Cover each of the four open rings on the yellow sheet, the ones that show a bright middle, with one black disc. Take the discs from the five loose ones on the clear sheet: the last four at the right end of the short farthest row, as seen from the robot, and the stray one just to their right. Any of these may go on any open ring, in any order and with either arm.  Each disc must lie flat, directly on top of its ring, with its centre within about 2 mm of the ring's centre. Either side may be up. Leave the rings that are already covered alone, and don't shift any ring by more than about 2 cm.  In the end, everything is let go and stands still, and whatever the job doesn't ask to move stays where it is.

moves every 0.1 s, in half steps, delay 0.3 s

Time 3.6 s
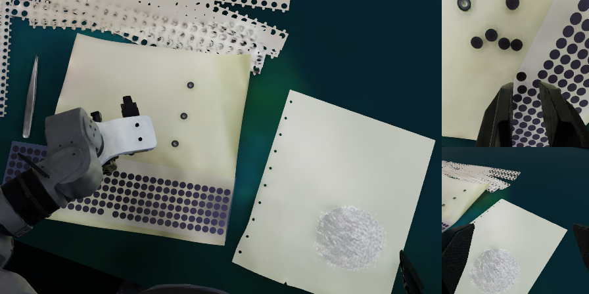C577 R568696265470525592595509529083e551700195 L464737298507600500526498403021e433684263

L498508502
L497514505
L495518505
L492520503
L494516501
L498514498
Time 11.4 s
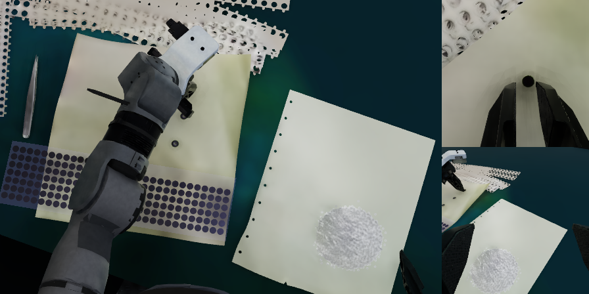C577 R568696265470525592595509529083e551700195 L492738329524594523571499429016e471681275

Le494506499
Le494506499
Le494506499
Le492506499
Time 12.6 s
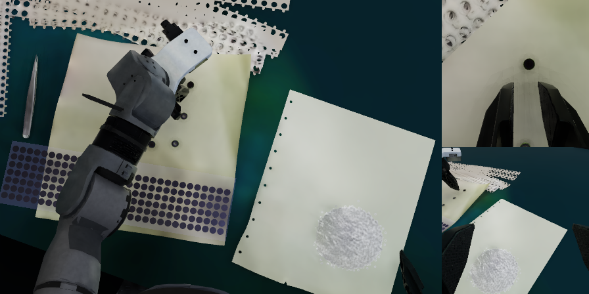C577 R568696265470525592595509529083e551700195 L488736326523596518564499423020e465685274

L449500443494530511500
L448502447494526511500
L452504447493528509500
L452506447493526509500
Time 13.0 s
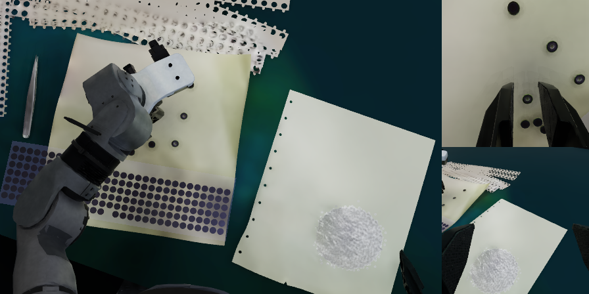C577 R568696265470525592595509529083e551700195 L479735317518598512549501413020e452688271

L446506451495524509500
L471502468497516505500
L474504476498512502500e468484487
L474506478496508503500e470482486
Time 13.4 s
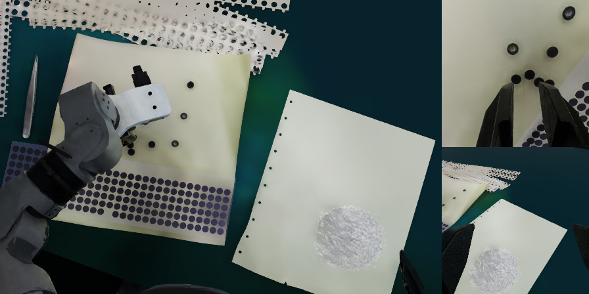C577 R568696265470525592595509529083e551700195 L470736308512599505533501406020e441688266

L470508474496508503500
L483506480498508500500
L480506485498506500500
L482504487498504502500
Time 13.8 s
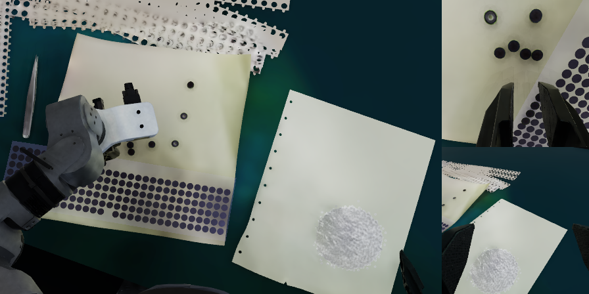C577 R568696265470525592595509529083e551700195 L465736303509600502525500403020e435685264

L480504489
L482504487498502502500
L480504489498502502500
L483504492
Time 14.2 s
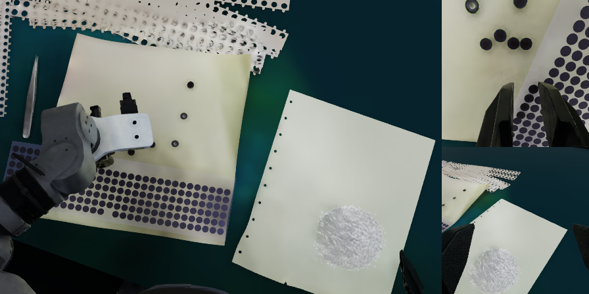C577 R568696265470525592595509529083e551700195 L463737300508600501519499402020e433685262

L485504494e489490496
L490502498e491490497
L491500497
L496500501
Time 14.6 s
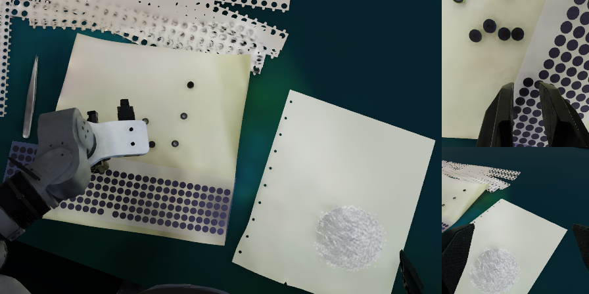C577 R568696265470525592595509529083e551700195 L461738298507600500516499401020e431684261

L494498503
L492498503
L494498503
L496498503
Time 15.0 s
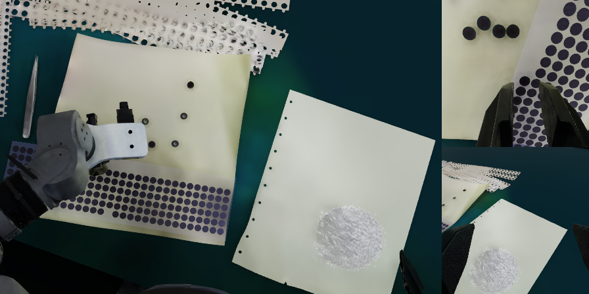C577 R568696265470525592595509529083e551700195 L461738297506600499515498401020e431683261

hold
hold
hold
hold
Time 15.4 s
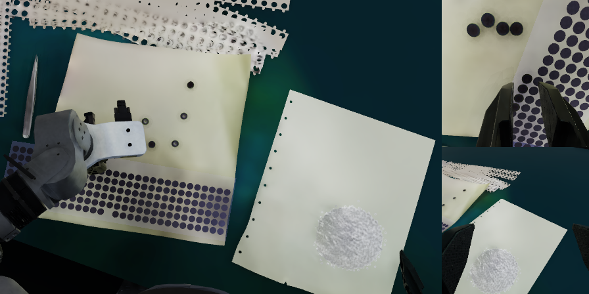C577 R568696265470525592595509529083e551700195 L461738298507600500517499401020e431683260

L498508498
L498512498
L498514500
L502510502
L506510501
L506508501500502498494
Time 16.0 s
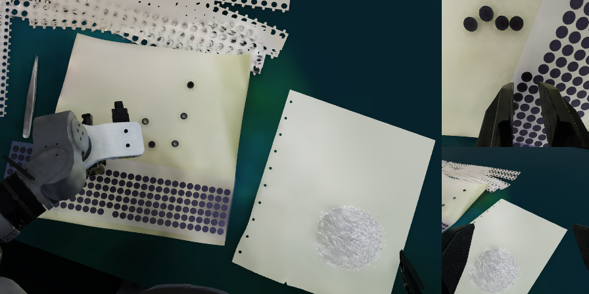C577 R568696265470525592595509529083e551700195 L460739298506600500518498402020e430683260

L506506501500502498494
L506504499500504498491
L505504495498502500494
L507504493498502500488
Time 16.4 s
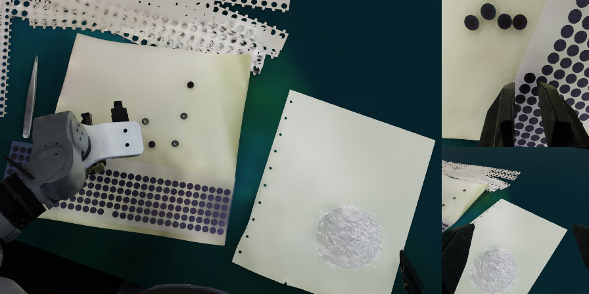C577 R568696265470525592595509529083e551700195 L459740298507600500518499402017e431684260

L505504493498502500491
L505500493498504498493
L505498495498504498493
L503498495498502500493
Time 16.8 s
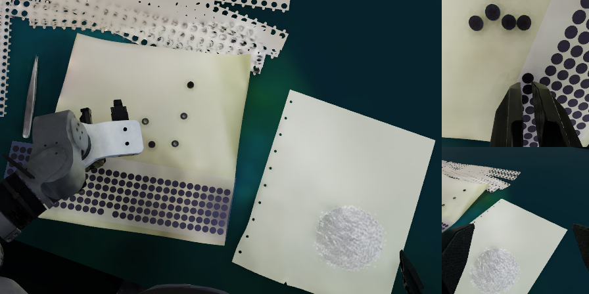C577 R568696265470525592595509529083e551700195 L459740299507600501519500402008e431684260

hold
hold
hold
hold
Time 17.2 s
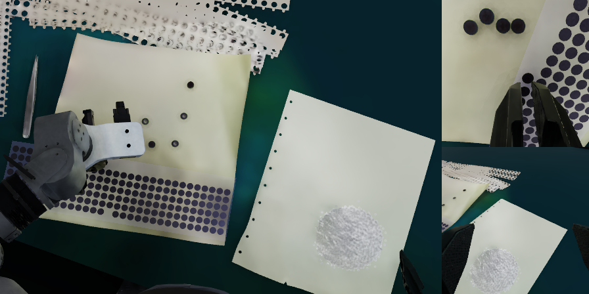C577 R568696265470525592595509529083e551700195 L460740298507600500517499401008e431684260

L500492502
L500484502
L520478515502490498493
L539474529504480497493
L557480540504474497493
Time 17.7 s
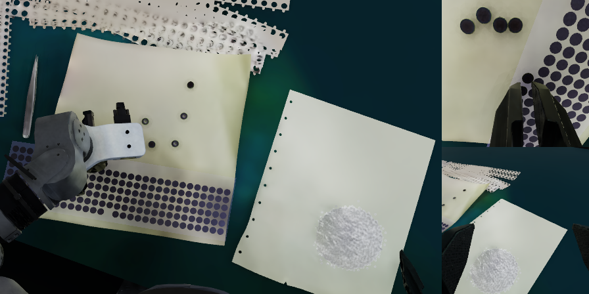C577 R568696265470525592595509529083e551700195 L460740297507600499517498402008e431684261

L559488544502474500493
L551492541502476502493
L549496543502476502493
L549498543502476502493
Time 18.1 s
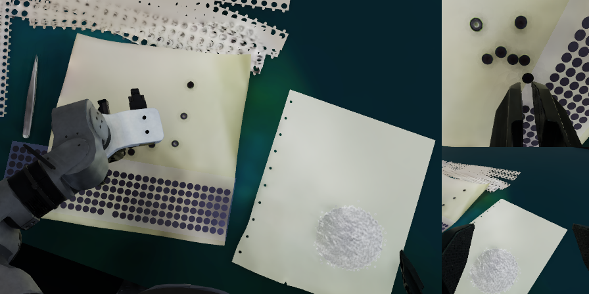C577 R568696265470525592595509529083e551700195 L469736302510600500526498403008e437684265

L549498543502478502493
L523498533503484504493
L518500528505488503493
L520502527504490501493
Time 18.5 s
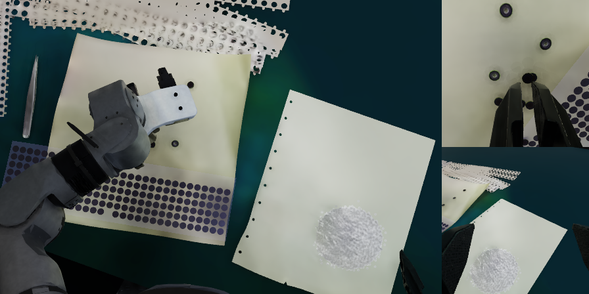C577 R568696265470525592595509529083e551700195 L480736308510599501537497407008e449685271

L529500528504490499493
L520498527504490501493
L515496522504492501493
L511496521506494501493
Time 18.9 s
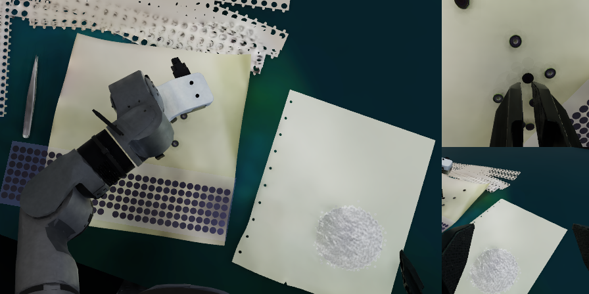C577 R568696265470525592595509529083e551700195 L485737311510600501544497410008e457685273

L511496521506496501493
L515494520506496501493
L515494520
L509494517
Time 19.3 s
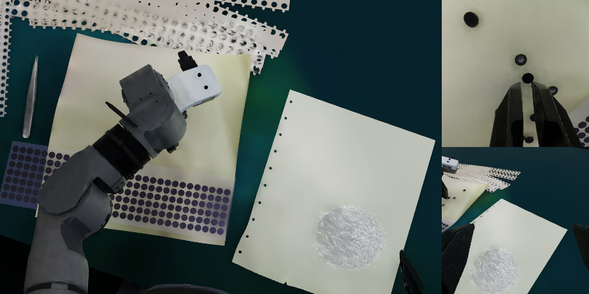C577 R568696265470525592595509529083e551700195 L487738313509600501548497412008e462684274

L504494514
L501492510
L503492510
L501490510
